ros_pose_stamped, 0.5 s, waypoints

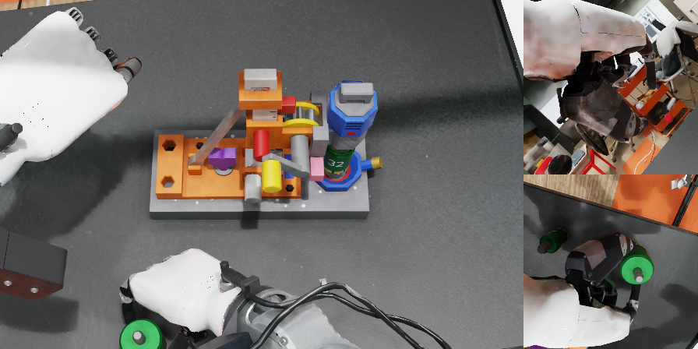R 241 131 36, -25 44 -86, 88 47 -2, 40, tips 11 76 185, 0 132 184, -11 82 116, -28 85 117, -46 87 119. L 429 138 203, 56 -3 -83, -40 86 -30, 42, tips 6 -73 186, -4 -133 182, -16 -83 118, -33 -83 117, -51 -87 118. Camera 94 36 769, 39 -5 -92, -14 -99 0
right_pose: {position: {x: 0.2414, y: 0.1309, z: 0.0362}, orientation: {x: -0.497, y: -0.828, z: -0.127, w: 0.228}}
right_gripper: {position: 0.0405}
right_thumb: {thumb_x: 0.0106, thumb_y: 0.0759, thumb_z: 0.1846}
right_index: {index_x: -0.0003, index_y: 0.1322, index_z: 0.1838}
right_middle: {middle_x: -0.0107, middle_y: 0.0824, middle_z: 0.1163}
right_ring: {ring_x: -0.0281, ring_y: 0.0848, ring_z: 0.1171}
right_little: {little_x: -0.0460, little_y: 0.0872, little_z: 0.1190}
left_pose: {position: {x: 0.4289, y: 0.1381, z: 0.2027}, orientation: {x: -0.243, y: 0.925, z: -0.092, w: 0.278}}
left_gripper: {position: 0.0421}
left_thumb: {thumb_x: 0.0058, thumb_y: -0.0728, thumb_z: 0.1858}
left_index: {index_x: -0.0040, index_y: -0.1328, index_z: 0.1816}
left_middle: {middle_x: -0.0156, middle_y: -0.0832, middle_z: 0.1176}
left_ring: {ring_x: -0.0330, ring_y: -0.0833, ring_z: 0.1168}
left_little: {little_x: -0.0508, little_y: -0.0871, little_z: 0.1180}

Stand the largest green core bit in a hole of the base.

right_pose: {position: {x: 0.2431, y: 0.1310, z: 0.0630}, orientation: {x: -0.497, y: -0.829, z: -0.132, w: 0.220}}
right_gripper: {position: 0.0000}
left_pose: {position: {x: 0.4285, y: 0.1388, z: 0.2030}, orientation: {x: -0.243, y: 0.925, z: -0.092, w: 0.278}}
left_gripper: {position: 0.0460}
left_thumb: {thumb_x: 0.0058, thumb_y: -0.0739, thumb_z: 0.1856}
left_index: {index_x: -0.0040, index_y: -0.1324, index_z: 0.1816}
